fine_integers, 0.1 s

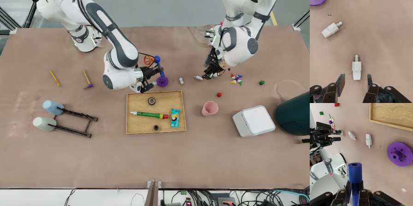R 348 44 187, -52 67 -53, 2 -62 -79, 14. L 311 346 73, -14 -30 -94, -91 41 1, 40. Camera 829 28 933, -34 -2 -94, 0 100 -2
34787,4434,18652,-21719,-3173,5991,1390,31094,34620,7295,15391,-23852,2600,4046

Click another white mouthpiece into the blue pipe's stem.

33896,4598,19348,-20608,-4210,5520,0,31169,34237,7220,15440,-23824,2751,4004
